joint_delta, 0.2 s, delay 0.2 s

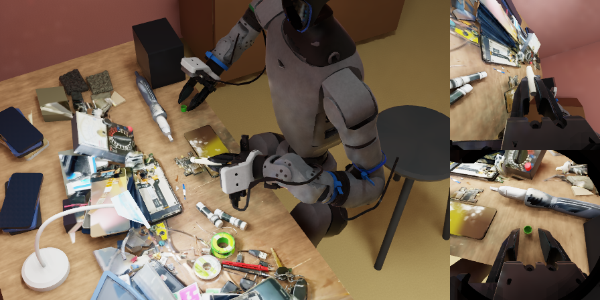R joints 37 -54 11 -8 43 -12 10, 159 -264 18, 78 20 -59, 25 -97 0, 32. L joints 6 20 7 -40 -108 57 35, 216 30 132, 60 -72 -34, -13 -51 85, 8. Camera 503 693 983, -28 -60 -75, -91 42 1

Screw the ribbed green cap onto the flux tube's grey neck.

R468524518535486499510501 L500500500500500500500492
